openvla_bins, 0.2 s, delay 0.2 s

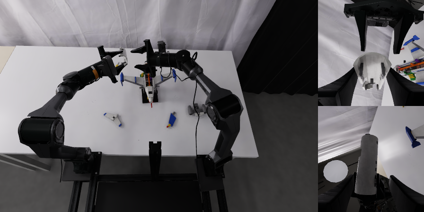R -100 -209 803, -90 -14 41, 14 80 58, 64. L -164 -208 796, 73 -52 45, 23 81 55, 51. Camera 918, 2 -49 -87

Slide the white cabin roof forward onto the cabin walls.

128 128 128 128 128 128 166 131 132 127 129 129 134 26
